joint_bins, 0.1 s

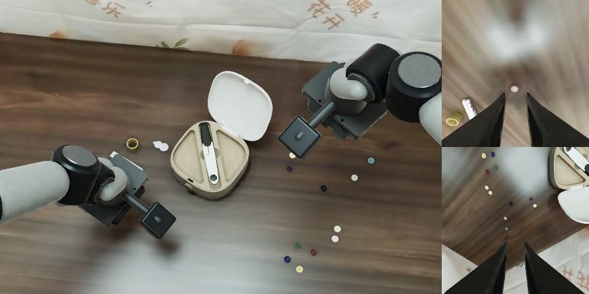R joints -62 37 -60 -90 -22 -8 -82, 493 -90 205, 0 0 -100, 64 77 0, 22. L joints -63 45 -95 -83 -11 5 -44, 393 234 29, 1 0 -100, -87 49 0, 27. Camera 21 21 1118, 42 5 -91, 12 -99 0

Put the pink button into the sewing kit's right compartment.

128 128 128 128 128 128 128 63 131 126 129 131 127 128 129 81
